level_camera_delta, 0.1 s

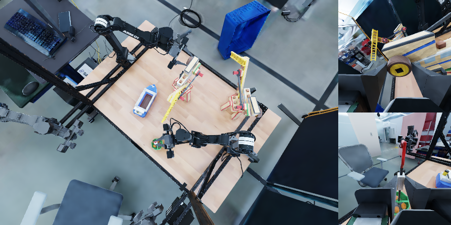R -77 962 63, -96 26 -13, -14 0 99, 14. L 110 851 514, 86 22 -47, -51 51 -69, 51. Camera 1109, 0 97 24, 100 0 0

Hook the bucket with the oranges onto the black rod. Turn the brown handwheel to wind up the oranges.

R500497500500500500486 L500500500500500500459
